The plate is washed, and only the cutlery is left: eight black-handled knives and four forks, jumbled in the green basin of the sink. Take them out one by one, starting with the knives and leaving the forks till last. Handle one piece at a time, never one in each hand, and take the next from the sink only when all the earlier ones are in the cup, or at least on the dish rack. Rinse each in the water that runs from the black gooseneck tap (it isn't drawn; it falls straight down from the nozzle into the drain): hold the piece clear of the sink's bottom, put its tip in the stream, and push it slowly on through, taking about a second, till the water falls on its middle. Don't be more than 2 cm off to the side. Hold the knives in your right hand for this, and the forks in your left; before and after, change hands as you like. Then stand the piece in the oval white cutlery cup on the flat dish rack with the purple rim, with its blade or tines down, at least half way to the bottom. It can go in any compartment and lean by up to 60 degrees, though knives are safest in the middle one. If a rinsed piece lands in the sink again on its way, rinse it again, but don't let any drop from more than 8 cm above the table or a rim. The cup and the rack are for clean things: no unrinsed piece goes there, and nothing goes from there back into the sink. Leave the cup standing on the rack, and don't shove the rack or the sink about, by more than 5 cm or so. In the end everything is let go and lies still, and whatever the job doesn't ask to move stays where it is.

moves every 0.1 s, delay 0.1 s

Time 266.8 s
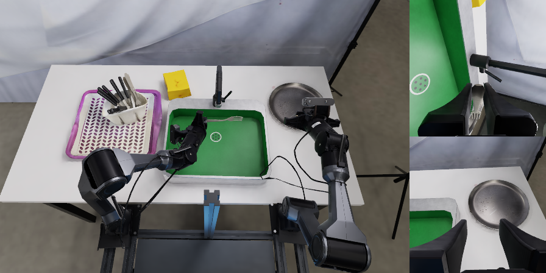C562 R583682365508562578599499490039 L500704376525544586512410543014

L499491531499511502490
L494489532499513504490
L487486530500514506490
L483482527501514507490
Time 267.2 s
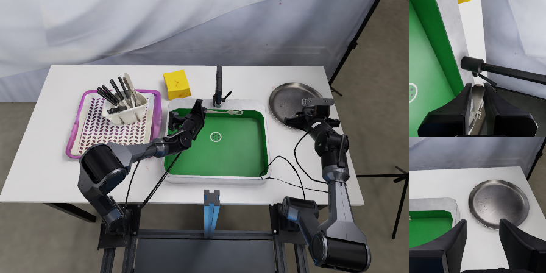C562 R583682365508562578599499490039 L499702386533546582517411543014

L478481524501514510490
L476481522501513512490
L473481520501512514490
L471482518501511516490
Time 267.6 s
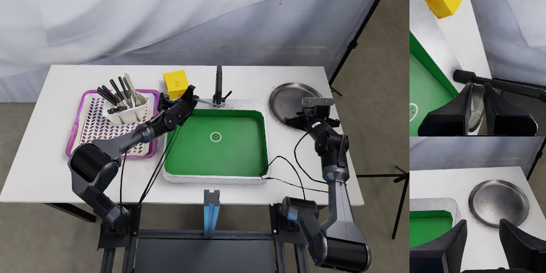C562 R583682365508562578599499490039 L490695396540550576534414538014

L469483516501509517490
L467483514500508518490
L465484513500505519490
L464484513500504519490
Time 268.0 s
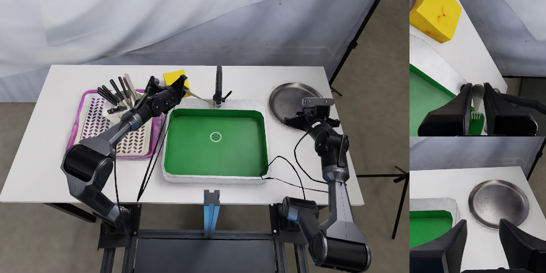C562 R583682365508562578599499490039 L479690401537558573554423533014

L463484512499502518490
L463484511499501518490
L462485510499499518490
L462486510498498518490
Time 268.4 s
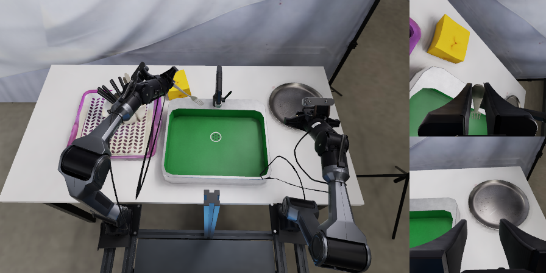C562 R583682365508562578599499490039 L468685404527564572568434533014

L461487510498496517490
L461488510497495517490
L461490509497494516490
L460490508496493516490
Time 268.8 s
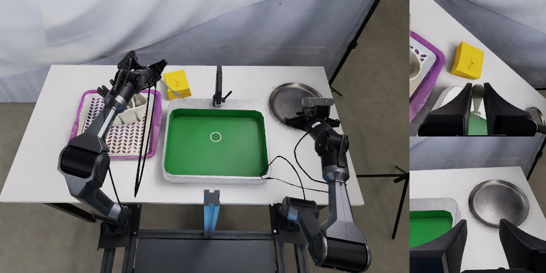C562 R583682365508562578599499490039 L455679408511569572578450536014

L460490508496492515490
L460490507496491515490
L459491507497490514490
L459491506497489514490
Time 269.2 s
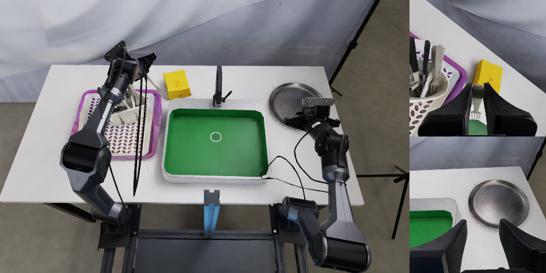C562 R583682365508562578599499490039 L441674410493572569582465545014

L459492506497488514490
L460493505497487513490
L465496504497488511490
L469499503498489510490
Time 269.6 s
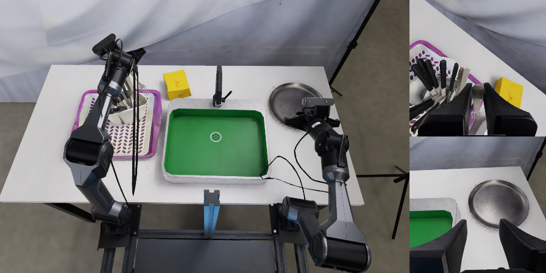C562 R583682365508562578599499490039 L428671412473571565580479556014

L477505503498490508490
L481511503499491507490
L487516503499493505490
L491520502499494505490
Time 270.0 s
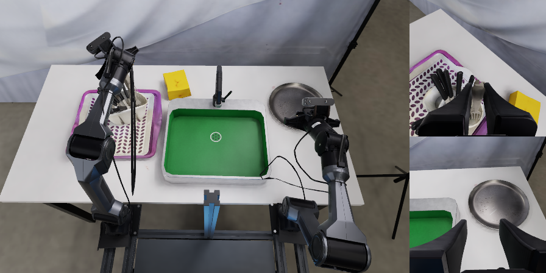C562 R583682365508562578599499490039 L419671413459568561574487565014

L498529501499497503490
L504535501
L509538501
L511535501
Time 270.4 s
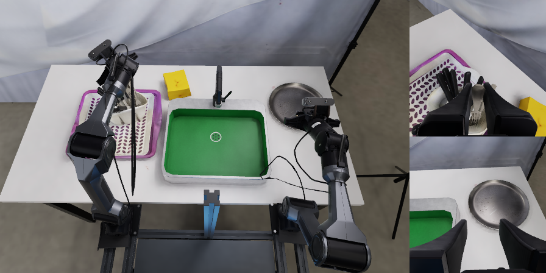C562 R583682365508562578599499490039 L417679412454567558572490569014

L511530501
L508520501
L508517501
L507517501
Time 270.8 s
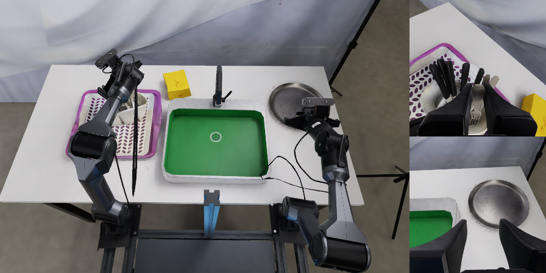C562 R583682365508562578599499490039 L419687412454567559572489569014

L507518500
L507518500
L507517500
L507516500
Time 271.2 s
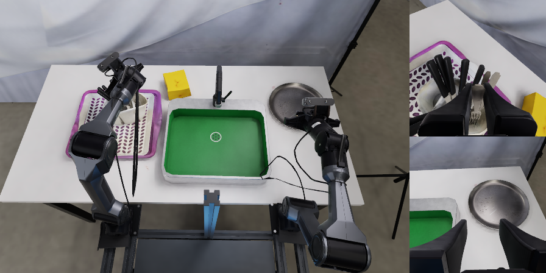C562 R583682365508562578599499490039 L419691412454567559572489569014

L507516500
L506516500
L505513500
L505510500
